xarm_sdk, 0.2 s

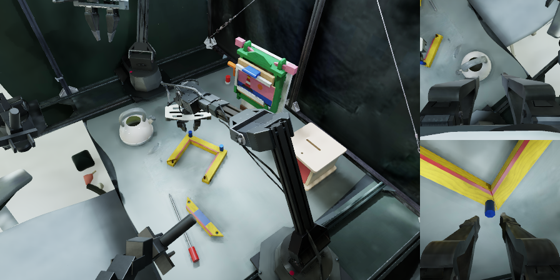R -3 79 68, 13 22 -97, -85 52 1, 23. L -150 303 362, -34 -34 -88, -76 64 4, 28. Camera -311 -529 794, 35 55 -76, 84 -55 -1
right.set_servo_cartesian([-3.4, 79.5, 68.0, 179.4, 14.8, -121.8])
right.set_gripper_position(314)
left.set_servo_cartesian([-150.1, 302.8, 362.2, 177.2, -28.5, -128.8])
left.set_gripper_position(379)

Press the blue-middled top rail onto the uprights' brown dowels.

right.set_servo_cartesian([-4.8, 79.1, 71.1, 179.3, 15.1, -121.8])
right.set_gripper_position(311)
left.set_servo_cartesian([-150.0, 302.7, 362.2, 177.3, -28.6, -128.8])
left.set_gripper_position(388)
